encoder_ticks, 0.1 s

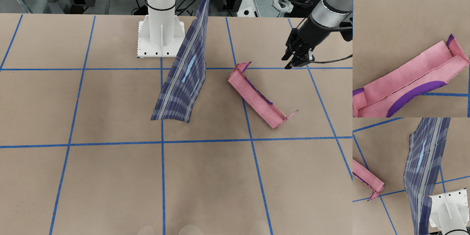R joints 56 9 65 -157 146 43, 478 85 593, -42 12 -90, -27 -96 -1, 11. L joints -60 -98 -130 -70 -128 -130, 417 437 298, 0 0 -100, 100 -1 0, 37. Camera 851 -5 809, -41 7 -91, 5 100 5
2681,2146,2788,267,3710,2534,11,1364,932,566,1255,592,569,37

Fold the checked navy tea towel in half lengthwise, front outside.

2687,1976,3023,188,3710,2521,0,1364,932,566,1255,592,569,37
